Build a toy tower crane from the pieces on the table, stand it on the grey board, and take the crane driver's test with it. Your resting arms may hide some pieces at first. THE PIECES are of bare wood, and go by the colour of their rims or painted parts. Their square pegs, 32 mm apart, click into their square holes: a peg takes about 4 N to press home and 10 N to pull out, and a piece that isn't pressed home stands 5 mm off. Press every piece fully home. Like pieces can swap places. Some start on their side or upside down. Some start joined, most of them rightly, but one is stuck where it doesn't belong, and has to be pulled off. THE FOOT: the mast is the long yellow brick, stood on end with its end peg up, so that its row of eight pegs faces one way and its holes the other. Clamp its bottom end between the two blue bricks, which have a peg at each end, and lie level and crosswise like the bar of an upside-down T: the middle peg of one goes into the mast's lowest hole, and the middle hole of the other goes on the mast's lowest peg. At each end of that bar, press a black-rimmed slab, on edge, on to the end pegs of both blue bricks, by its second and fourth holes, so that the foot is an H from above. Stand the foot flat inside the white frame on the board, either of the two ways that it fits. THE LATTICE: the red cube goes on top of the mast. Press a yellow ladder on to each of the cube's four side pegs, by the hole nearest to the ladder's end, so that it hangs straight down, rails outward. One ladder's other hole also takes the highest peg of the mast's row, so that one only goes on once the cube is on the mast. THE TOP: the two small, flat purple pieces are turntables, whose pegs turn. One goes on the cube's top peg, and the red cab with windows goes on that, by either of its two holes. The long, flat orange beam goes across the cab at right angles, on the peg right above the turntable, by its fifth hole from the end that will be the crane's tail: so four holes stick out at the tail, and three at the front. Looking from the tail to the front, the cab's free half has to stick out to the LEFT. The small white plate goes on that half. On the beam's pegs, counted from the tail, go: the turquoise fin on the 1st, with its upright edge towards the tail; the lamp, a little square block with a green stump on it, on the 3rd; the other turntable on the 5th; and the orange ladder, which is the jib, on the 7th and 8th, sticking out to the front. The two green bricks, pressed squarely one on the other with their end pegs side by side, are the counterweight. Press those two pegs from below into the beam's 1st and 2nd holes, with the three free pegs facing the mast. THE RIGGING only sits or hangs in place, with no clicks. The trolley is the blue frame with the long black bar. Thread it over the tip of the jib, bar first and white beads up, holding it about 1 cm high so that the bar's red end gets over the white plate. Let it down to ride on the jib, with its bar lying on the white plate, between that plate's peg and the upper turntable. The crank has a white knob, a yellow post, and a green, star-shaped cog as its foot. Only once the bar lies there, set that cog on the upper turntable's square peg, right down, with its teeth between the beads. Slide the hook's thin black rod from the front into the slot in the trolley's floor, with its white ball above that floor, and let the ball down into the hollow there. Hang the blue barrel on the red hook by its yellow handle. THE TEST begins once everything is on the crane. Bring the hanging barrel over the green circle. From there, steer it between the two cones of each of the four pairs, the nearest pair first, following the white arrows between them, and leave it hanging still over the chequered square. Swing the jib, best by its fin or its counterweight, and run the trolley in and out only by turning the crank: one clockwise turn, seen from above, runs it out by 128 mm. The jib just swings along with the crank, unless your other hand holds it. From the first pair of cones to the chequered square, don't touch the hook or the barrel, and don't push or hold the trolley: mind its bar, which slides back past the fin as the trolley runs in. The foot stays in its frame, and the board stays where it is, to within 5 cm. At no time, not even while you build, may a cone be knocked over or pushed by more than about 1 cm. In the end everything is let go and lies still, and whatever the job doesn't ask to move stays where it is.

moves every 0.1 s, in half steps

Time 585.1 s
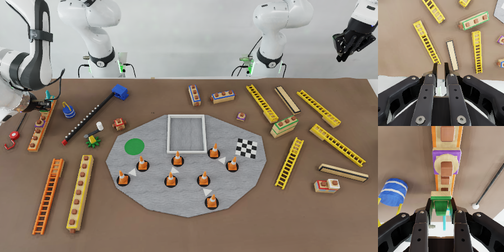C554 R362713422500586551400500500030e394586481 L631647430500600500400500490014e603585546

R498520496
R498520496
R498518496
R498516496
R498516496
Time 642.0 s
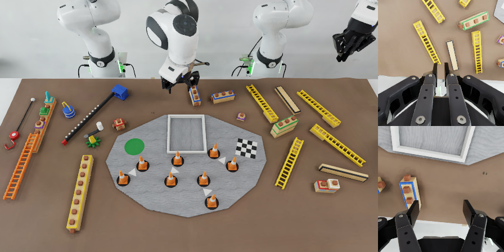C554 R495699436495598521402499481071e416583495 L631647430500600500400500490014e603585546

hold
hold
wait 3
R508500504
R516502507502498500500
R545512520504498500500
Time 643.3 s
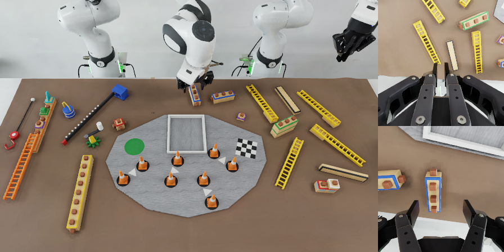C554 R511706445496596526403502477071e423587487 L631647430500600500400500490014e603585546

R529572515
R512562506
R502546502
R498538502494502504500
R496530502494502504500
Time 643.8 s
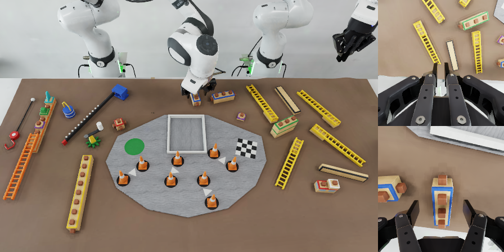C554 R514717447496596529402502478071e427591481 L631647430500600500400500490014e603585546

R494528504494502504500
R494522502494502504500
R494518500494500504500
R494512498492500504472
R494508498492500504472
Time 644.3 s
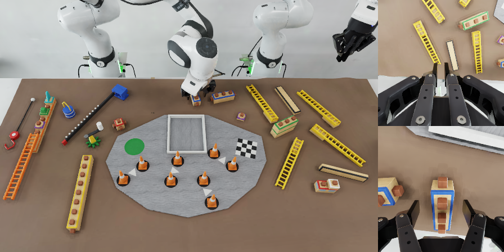C554 R513719448496596529402502478063e428591480 L631647430500600500400500490014e603585546

R494506498492502504466
R494506498494502504481
R496506500496500502490
R496502502
R496502500498500500492
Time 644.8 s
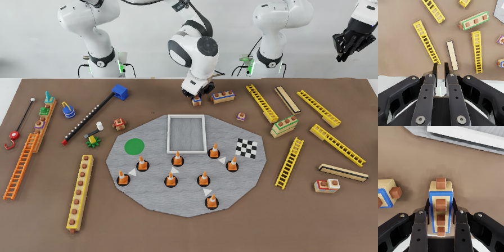C554 R513720448494596526402500478033e428591480 L631647430500600500400500490014e603585546

hold
R496500498500502500467
R496500498500502500468
R496500498500500500468
hold
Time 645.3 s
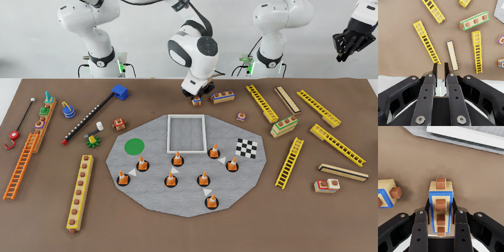C554 R513720447495596526402500479032e428591480 L631647430500600500400500490014e603585546

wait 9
R498494500
R498490500
R498472500
R498456500
R486436493498506500490
R476418487498510502490
R447418466496526502490
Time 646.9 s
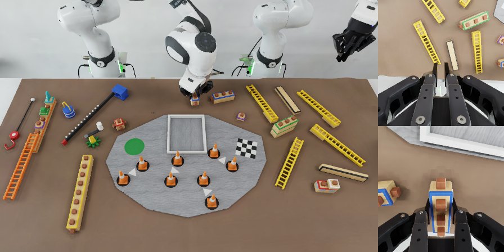C554 R510714444495597524402499481032e425589483 L631647430500600500400500490014e603585546

R422424451496540502490
R389442430496558500490
R367454415494568500490
R355462406494576500490
R358466402494578496490
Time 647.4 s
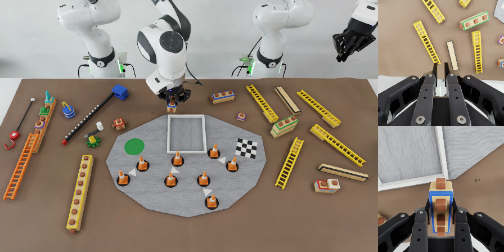C554 R486707425499598519402496518032e416584490 L631647430500600500400500490014e603585546

R364466403494578494490
R368466403494580492490
R372466401496580492490
R374466399496580490490
R376468395498580490490
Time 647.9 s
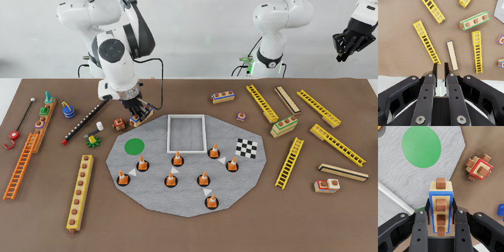C554 R455704404508599513423498564032e408582493 L631647430500600500400500490014e603585546

R376468393498580488490
R378466389501578486490
R382464381503578484490
R387468376505578484490
R389478370507576482490
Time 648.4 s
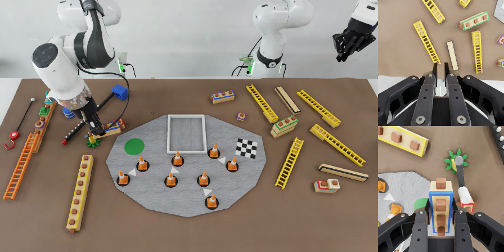C554 R425699384517598504464503593032e403583489 L631647430500600500400500490014e603585546

R407496380509566482490
R422510391509558482490
R457528416509540486490
R484538435508528488490
R510536454504516490490
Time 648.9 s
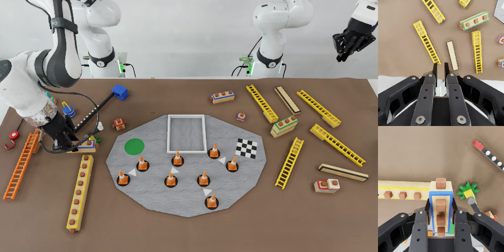C554 R408704371523597502493500600032e400586478 L631647430500600500400500490014e603585546

R521530465502510492490
R523516471500506492490
R523504473500504492490
R525494473498504492490
R523490473498504492490
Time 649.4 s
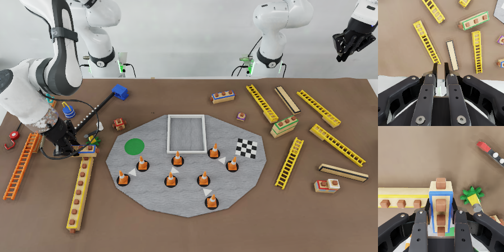C554 R408709370523597502495499600032e400588475 L631647430500600500400500490014e603585546

R523490473498504492490
R523490475498504494490
R523490475498502494490
R521492479
R515498485
R508502492
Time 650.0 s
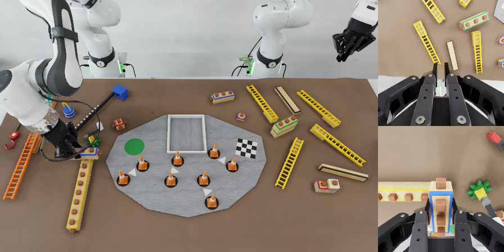C554 R411707367526597500496501600032e400589474 L631647430500600500400500490014e603585546

hold
R498500504
R498496506
R498496506
R500496504
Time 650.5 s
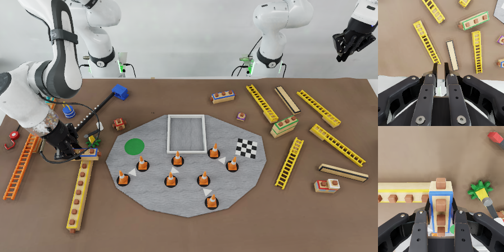C554 R411708367526597501496499600032e400589472 L631647430500600500400500490014e603585546

R502496504
R502496504
R500496504
R500496504
R500496504
R500496504
R500496504
R500496504
R500496504
R500498504
hold
R498502504
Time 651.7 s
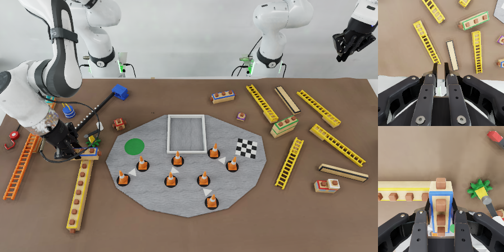C554 R411707367526596501496500600032e400589473 L631647430500600500400500490014e603585546

R498502504
R498502504
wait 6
R498504496
R500506496500502500490
R500508496
R500508494
R500510494
R500510492
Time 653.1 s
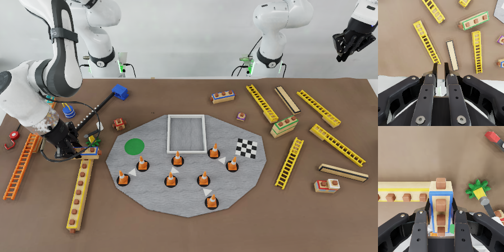C554 R411708368526596502496499600032e400589473 L631647430500600500400500490014e603585546

R500512492
R500514490
R500516490
R500516490
R500518490
R500518490
R500516490
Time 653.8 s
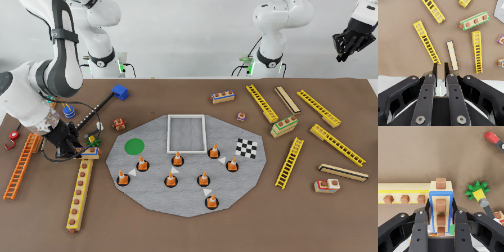C554 R411709368526597502496499600032e400589473 L631647430500600500400500490014e603585546

R500514488
R502512488
R503512486
R503512486
R502512488
R502512490
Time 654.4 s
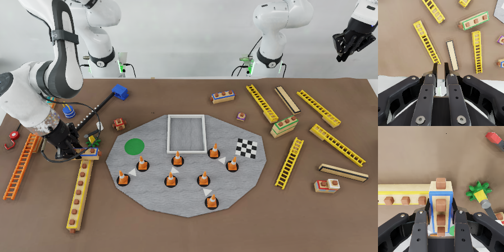C554 R411709368526597501497500600032e400589473 L631647430500600500400500490014e603585546

R502508492
R502506494
R502506494
R502506494
R502506494
R502506496
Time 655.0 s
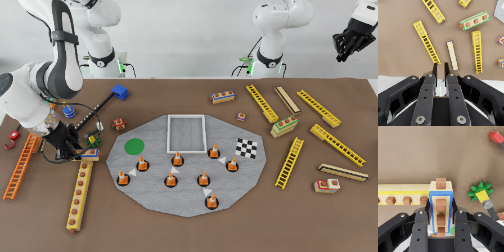C554 R411710367526596501497500600032e400589472 L631647430500600500400500490014e603585546

R502506498
hold
R502494498
R502494500
R502496502
R502496502
R500496502
R500496502
R500496502
R500496502
R500496502
R500496502
R498496502
R498496502
R498504504
R498512504
R498520506
R496526508498502498490
R496528506502502496490
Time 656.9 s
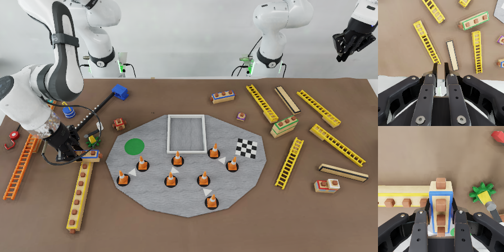C554 R411711367527596501497500600032e400590471 L631647430500600500400500490014e603585546

R496532506506502494490
R496530506508500500490
R498528506510500504490
R498526506506500508490
R498526506502500512490
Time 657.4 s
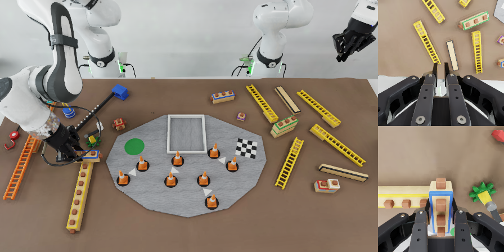C554 R411711367527596502497499600032e400590471 L631647430500600500400500490014e603585546

R498526508498500512490
R496524508494502510490
R496524510492502506490
R494524512492502500490
R494520512496502496490
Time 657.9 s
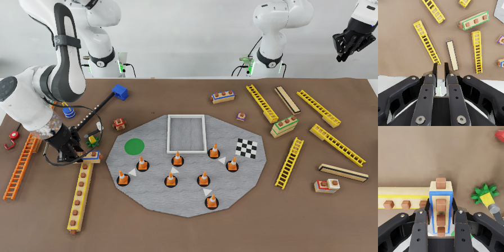C554 R411712366526597500497501600032e400590471 L631647430500600500400500490014e603585546

R494520512500502492490
R494520512504502494490
R496520510508500498490
R496520510506500502490
R496520508504500506490
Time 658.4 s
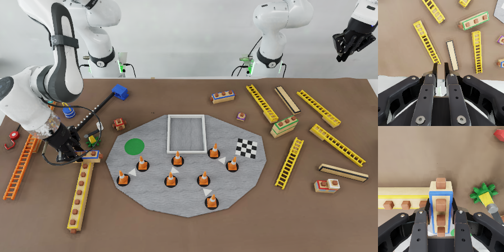C554 R411712367528596500497501600032e400590471 L631647430500600500400500490014e603585546

R496520506502500506490
R496520506502500506490
R496520506502500506490
R496520506502500506490
R496520506502500506490
R494520506
R494520506
R494520506
R494520506
R494520506
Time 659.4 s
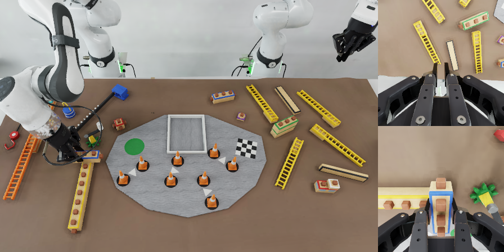C554 R411712367527596500496501600032e400590471 L631647430500600500400500490014e603585546

R494520506
R494520506
R494514506 L502506492500496500500
R494508504 L503512484500492500500
R496504502 L510530456500478500500
R496500502 L515550429500468500500
R494500502502502502514 L520574391500452500487
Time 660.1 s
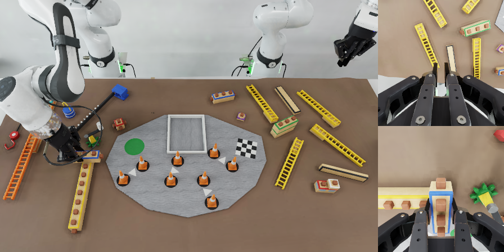C554 R411712367527596501496500600032e400590471 L632651425501600499402501480013e603584541

R494500502502502502513 L525594367502442502487
R494500502502502502513 L526604347502434504487
R494500502502502502508 L524606335502430506500
R494500502 L525604329502428506500
R494500502 L525602327502428506500
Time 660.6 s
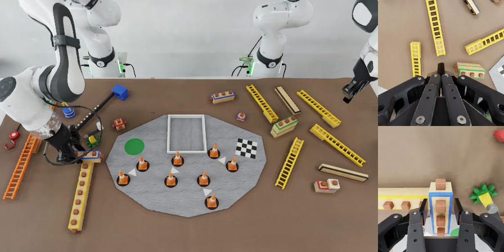C554 R411712367526596501497500600045e400590471 L638671399503600499419502442000e606581514

R494494500 L525600325500428506500
R494490500 L527598325500428506500
R492474500 L527600329498428506500
R488458500 L527602331498428508500
R484438497500496500527 L522604347498436508500
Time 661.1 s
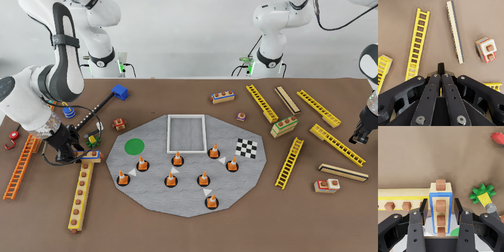C554 R410711366526597502497499600045e400590471 L643690372503600501452502412000e611588483

R482424497500492502527 L519606363498446508500
R486426493502478502526 L512596396498460506500
R490434490502464504514 L507584424498472506500
R499456480504442504500 L502558452496482506500
R505476472506426504500 L499534470496490506500
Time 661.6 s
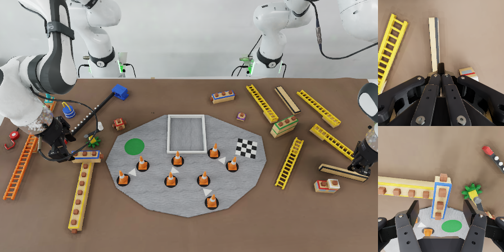C554 R408700366521597509477496597071e400590471 L646708357503600502471502404000e614599466

R514496460508414500500 L497514480496492506500
R520510451512408498500 L497502486496494506500
R522516445514406495500 L497498486496494506500
R522516441516406493500 L495498486496494506500
R522514441518406489500 L494500488498494506500
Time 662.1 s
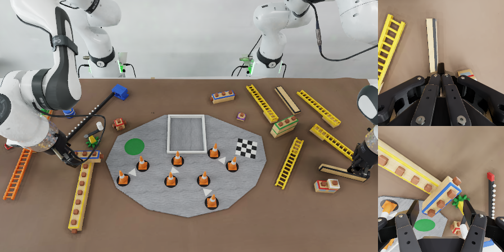C554 R411701361511596527428489569071e401599458 L646708357503600501472502404000e614600465

R522510441521406485500 L494500488498494506500
R522508441521408481500 L498502490498496504500
R522508441523410477500 L500504492
R520514447523418475500 L500504494
R518522453521426475500 L500504496
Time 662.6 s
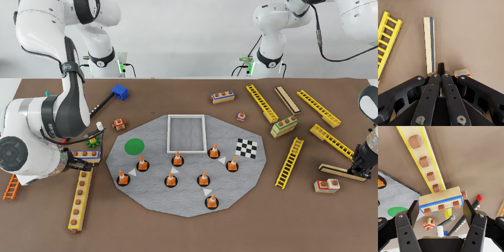C554 R414702355500589545402490518071e404618441 L645708355500600500474500404000e615600464

R515534467515444479500
R513540478511460480500
R510530490507474486500
R506516496502484488500
R504500496500488490500
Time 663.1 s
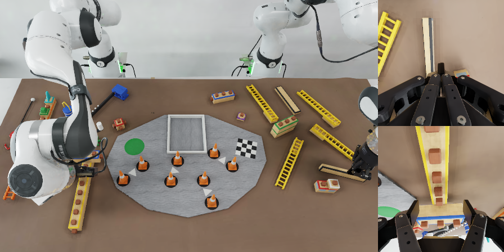C554 R415711354496586551400496499071e405632434 L645709355500600500474500404000e615601464

R504490496498490492500
R504488496498492492500
R504488496498492492500
R504488496498494492500
R504488496498494492500
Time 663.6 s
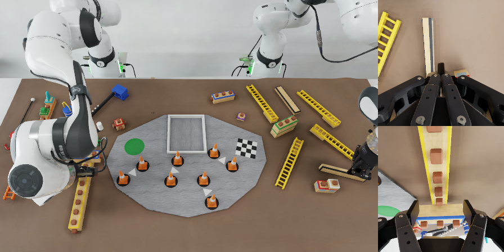C554 R416710354496586551400497497071e405632434 L645709355500600500474500404000e615601464

R504488496498494494500
R502490498
R500494500
R498496502
hold
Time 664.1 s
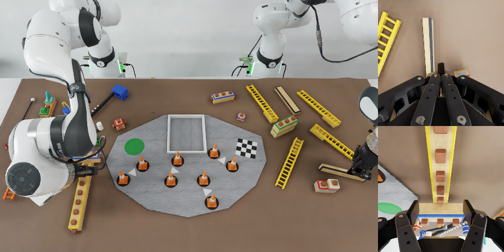C554 R416709353497587550400500495071e405632434 L645709355500600500474500404000e615601464

hold
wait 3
R500506506 L500504502
R500512510 L500508502
R499526516 L498522502
R499536520 L498536502
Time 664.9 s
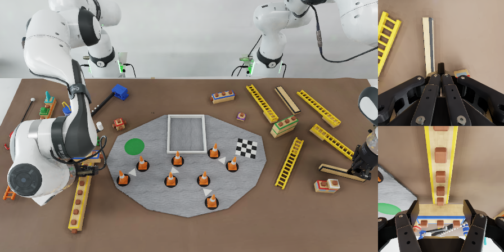C554 R416711354497586551400500495071e405631435 L645709355500600500474500404000e615601464

R499538524 L498550502
R497536526 L500558500
R497532524 L502550504
R497528522 L502540508
R497526520 L504524512
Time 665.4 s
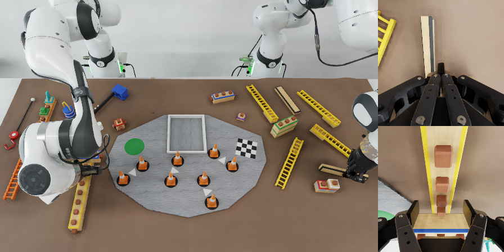C554 R416718358497586551400500494071e405627436 L645717356501600500474501404000e615603462

R497524518 L503512516
R498518512 L505504520
R498512508 L505500524
R498506502498504500472 L503496526
R498502500498504500472 L503492528
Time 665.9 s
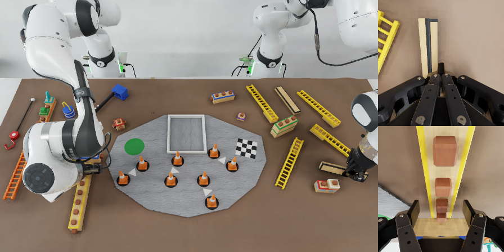C554 R416721360496586551400500494063e404625437 L647718358501600501474501403000e615602462

R498502496498504500466 L501490530
R498502496496504500481 L501488530
R498502496496504500489 L501484530
L501480528
R500500500500504500492 L501468524
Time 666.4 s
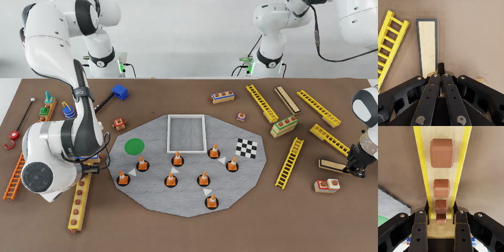C554 R415721360497586550400500494033e404624438 L647717361501600501475501403000e615600465

L499460520
L499462520
L497466520
L497478522
L495488522
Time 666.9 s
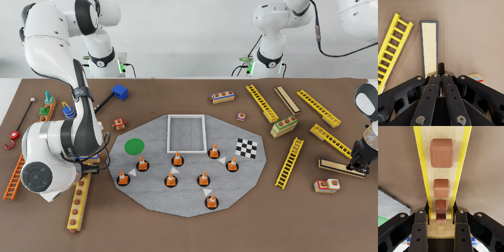C554 R415721360497586550400499495032e404624438 L648711361502600498475499403000e614598467

L497494522
L497496520
L497496520
L497494518
L497494516
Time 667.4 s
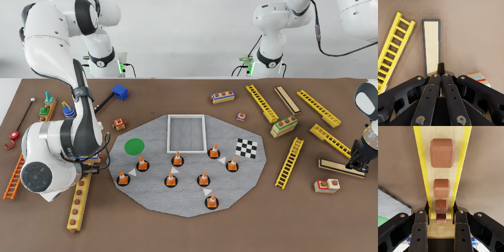C554 R416721360497586550400499496032e404624438 L648711362501600500474500403000e614597468

L498494512
L498496508
hold
hold
L498502498
